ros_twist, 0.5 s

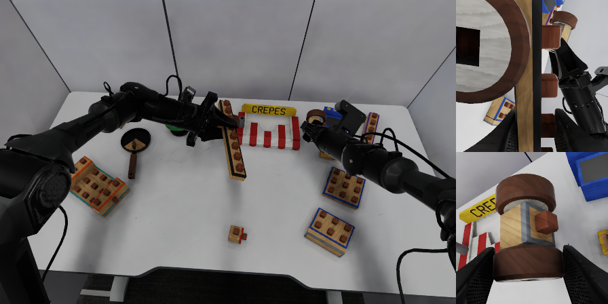R 476 -203 135, 76 17 -63, -20 -86 -47, 51. L 421 19 200, 9 -89 -44, 26 -40 88, 27. Camera 20 -8 695, 56 4 -83, 7 -100 0

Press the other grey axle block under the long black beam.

right_twist: {linear: {x: -0.019, y: 0.060, z: -0.024}, angular: {x: -0.41, y: -0.27, z: 0.52}}
right_gripper: {position: 0.011}
left_twist: {linear: {x: 0.000, y: 0.000, z: 0.000}, angular: {x: 0.00, y: 0.00, z: 0.00}}
left_gripper: {position: 0.000}
